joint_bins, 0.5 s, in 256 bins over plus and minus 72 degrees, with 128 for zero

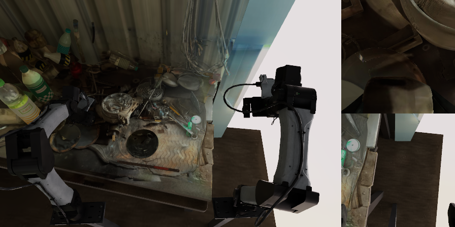R joints -14 77 99 -84 -7 -11, 274 -376 328, 48 0 -88, -2 -100 -1, 98. L joints 2 101 72 -40 3 19, 402 339 103, 36 -3 -93, -28 -96 -8, 50. Camera -149 -49 940, 56 -1 -83, -3 -100 -1

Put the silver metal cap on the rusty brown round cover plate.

128 128 128 128 128 128 255 113 117 116 128 123 117 83
